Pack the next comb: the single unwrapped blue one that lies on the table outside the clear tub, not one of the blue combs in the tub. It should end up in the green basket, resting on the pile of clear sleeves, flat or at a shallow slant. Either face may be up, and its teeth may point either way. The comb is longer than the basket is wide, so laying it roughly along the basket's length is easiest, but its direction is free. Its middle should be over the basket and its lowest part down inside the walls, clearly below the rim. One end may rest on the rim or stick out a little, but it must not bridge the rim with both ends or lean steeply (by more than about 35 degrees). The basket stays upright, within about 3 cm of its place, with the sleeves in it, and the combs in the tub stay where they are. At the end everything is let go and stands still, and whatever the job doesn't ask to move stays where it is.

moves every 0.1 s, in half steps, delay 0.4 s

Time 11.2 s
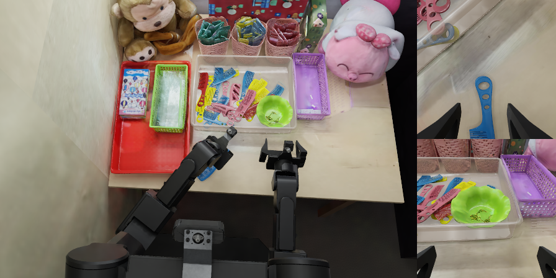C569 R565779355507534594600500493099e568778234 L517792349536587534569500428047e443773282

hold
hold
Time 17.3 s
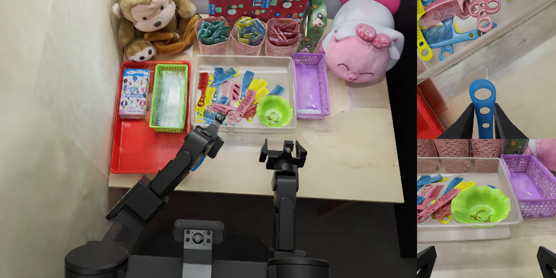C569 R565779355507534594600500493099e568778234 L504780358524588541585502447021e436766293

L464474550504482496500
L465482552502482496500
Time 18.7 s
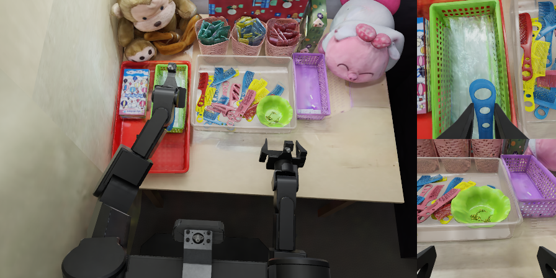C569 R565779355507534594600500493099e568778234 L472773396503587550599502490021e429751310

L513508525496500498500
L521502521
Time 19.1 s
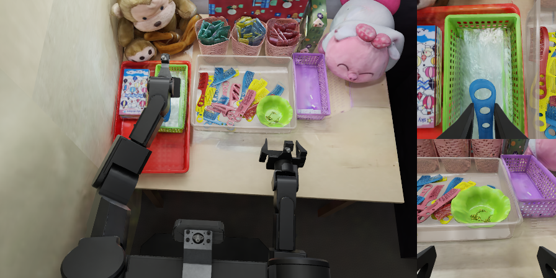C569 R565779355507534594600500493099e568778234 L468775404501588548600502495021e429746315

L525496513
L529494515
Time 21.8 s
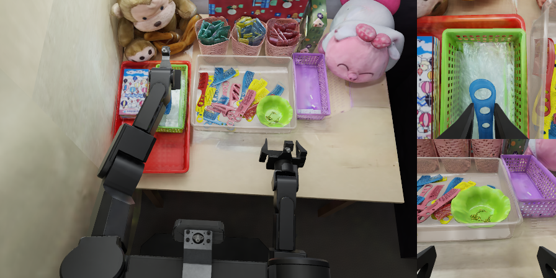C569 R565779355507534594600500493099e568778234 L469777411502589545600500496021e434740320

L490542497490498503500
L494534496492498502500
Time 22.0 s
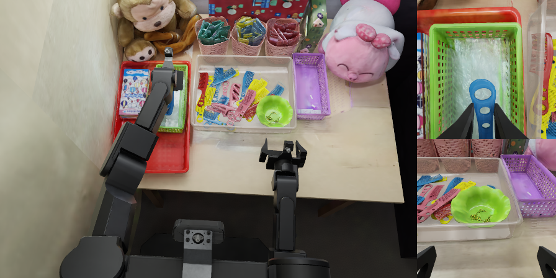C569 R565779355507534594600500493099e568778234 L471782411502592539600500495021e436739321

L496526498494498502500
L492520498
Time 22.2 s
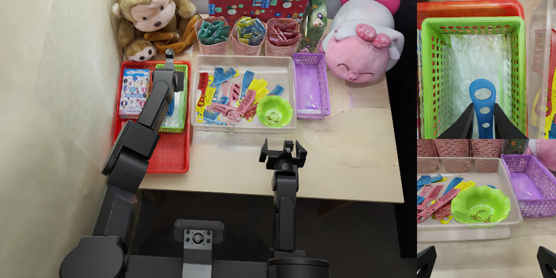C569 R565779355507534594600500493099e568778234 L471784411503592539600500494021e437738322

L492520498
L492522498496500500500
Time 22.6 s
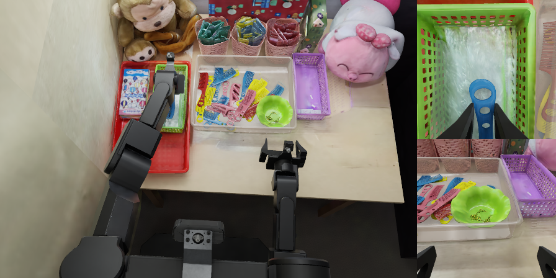C569 R565779355507534594600500493099e568778234 L471789411502593536600500495021e439738322

L492514498
L492508498
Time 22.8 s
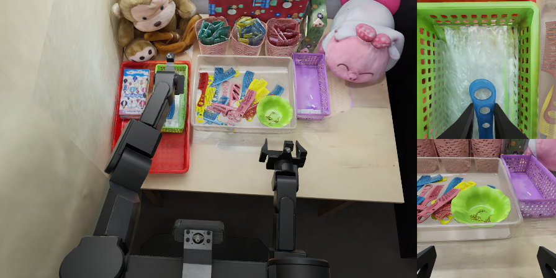C569 R565779355507534594600500493099e568778234 L471791411502594535600500495021e440737323

L494506498
L494506498
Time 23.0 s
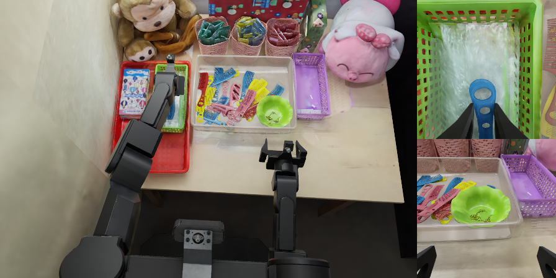C569 R565779355507534594600500493099e568778234 L471792411502594535600500495021e440737323

L494504498
L494506498
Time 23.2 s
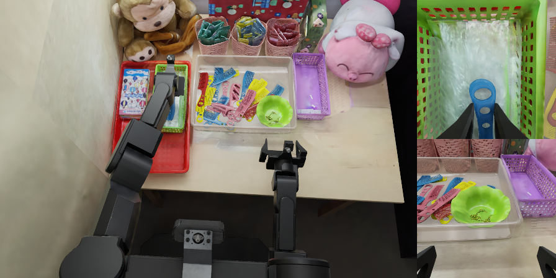C569 R565779355507534594600500493099e568778234 L470793411502594535600500495021e440737323

L494504500
L494504500
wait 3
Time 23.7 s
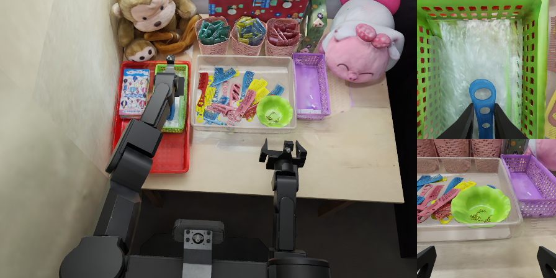C569 R565779355507534594600500493099e568778234 L470793411502594534600500495021e440737323

hold
L500500500500500500528
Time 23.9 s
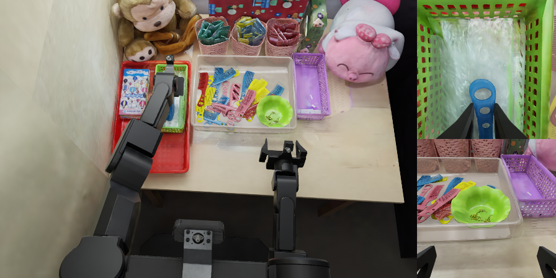C569 R565779355507534594600500493099e568778234 L470793411502594534600500495021e440737323

L500500500500500500528
L500500500500500500516
hold
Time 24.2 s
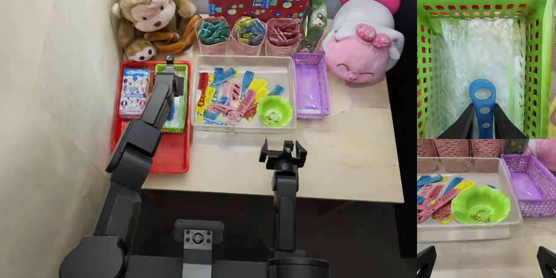C569 R565779355507534594600500493099e568778234 L470793411502594534600500495021e440737323

hold
hold
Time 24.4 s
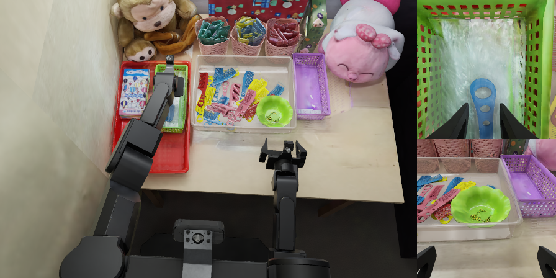C569 R565779355507534594600500493099e568778234 L470793411502594534600500495039e440737323

hold
L500462492510500499500
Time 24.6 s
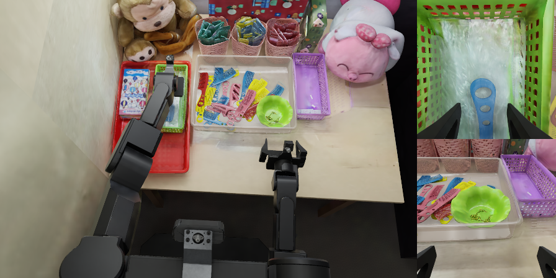C569 R565779355507534594600500493099e568778234 L470793411502594534600500495047e440737323

L499424486520500499500
L501398488532504500500
L487396489530502500500
L494434492520502501500
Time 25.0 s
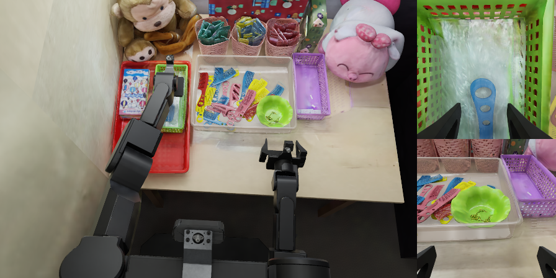C569 R565779355507534594600500493099e568778234 L470792410502594533600499497047e439739322

L498474496510502501500
L494502494
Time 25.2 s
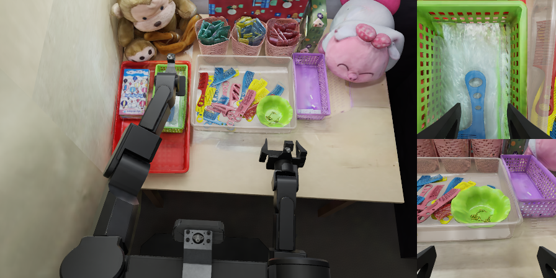C569 R565779355507534594600500493099e568778234 L471782409503591542600499496047e436742319

L490510493
L490510495
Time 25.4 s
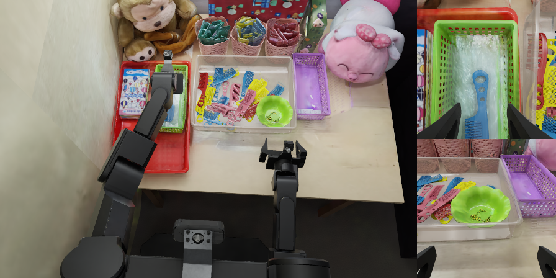C569 R565779355507534594600500493099e568778234 L471775408504588548600498496047e433743318

L490510495
L490504497
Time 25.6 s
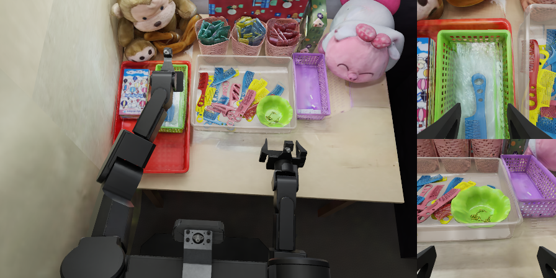C569 R565779355507534594600500493099e568778234 L472773408504587550600498495047e433743317

L492500498
L496498500
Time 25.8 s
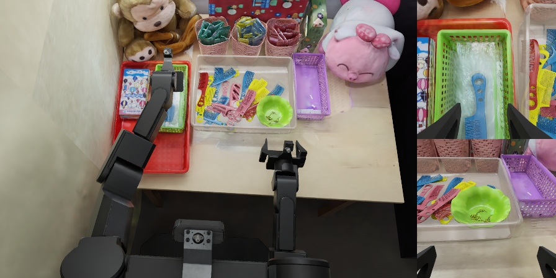C569 R565779355507534594600500493099e568778234 L472774408504587550600498495047e432744317

hold
hold
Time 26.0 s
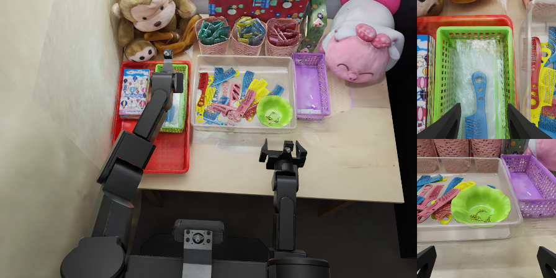C569 R565779355507534594600500493099e568778234 L471774408504587549600499495047e432744317

hold
hold
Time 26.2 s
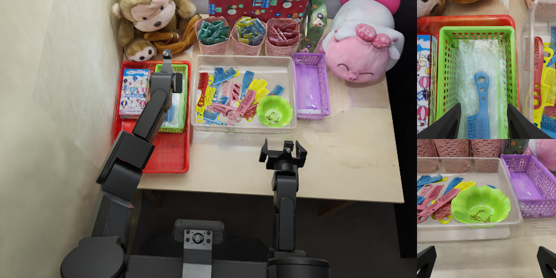C569 R565779355507534594600500493099e568778234 L470774408503587550600499495047e432744317

hold
hold
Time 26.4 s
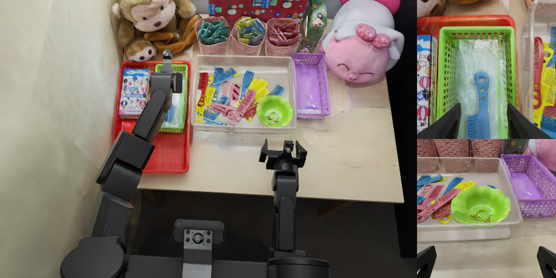C569 R565779355507534594600500493099e568778234 L470774408503587550600499495047e432744317

hold
hold
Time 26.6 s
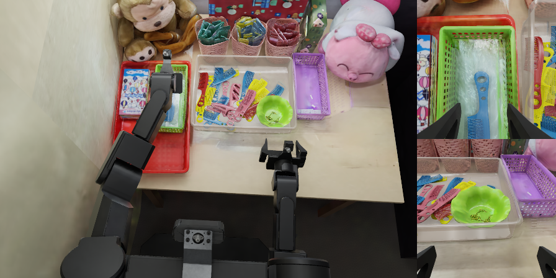C569 R565779355507534594600500493099e568778234 L470774408503587550600499495047e432744317

hold
hold
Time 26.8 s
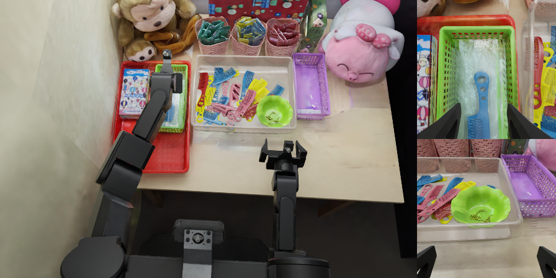C569 R565779355507534594600500493099e568778234 L470774408503587550600499495047e432744317

hold
hold
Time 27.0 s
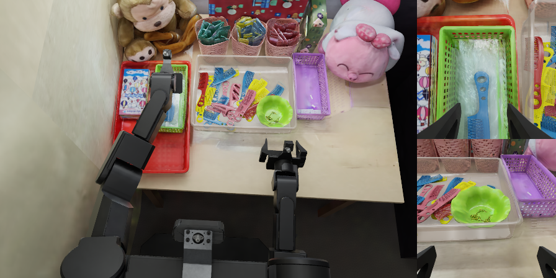C569 R565779355507534594600500493099e568778234 L470774407503587550600499495047e432744317

hold
hold
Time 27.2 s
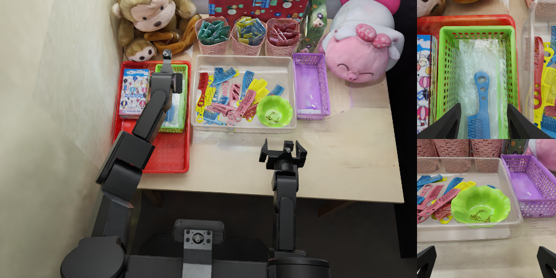C569 R565779355507534594600500493099e568778234 L470774407503587550600499495047e432744317

done
